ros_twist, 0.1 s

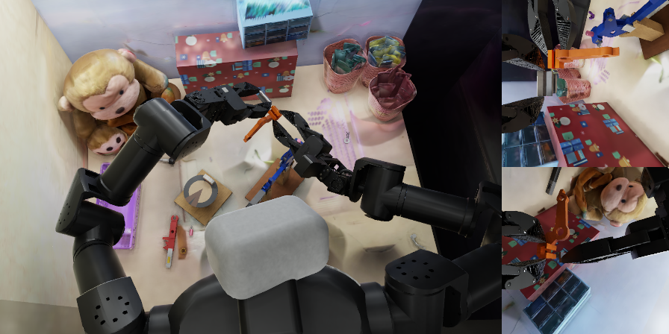R 512 -96 278, 85 50 -16, 48 -63 61, 25. L 557 -57 311, 42 -68 -61, 86 51 3, 41. Camera 6 15 1266, 35 -2 -93, -10 -99 -2

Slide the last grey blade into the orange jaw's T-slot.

right_twist: {linear: {x: 0.000, y: 0.000, z: 0.000}, angular: {x: 0.00, y: 0.00, z: 0.00}}
right_gripper: {position: 0.000}
left_twist: {linear: {x: -0.008, y: -0.005, z: -0.001}, angular: {x: 0.00, y: 0.00, z: 0.00}}
left_gripper: {position: 0.000}
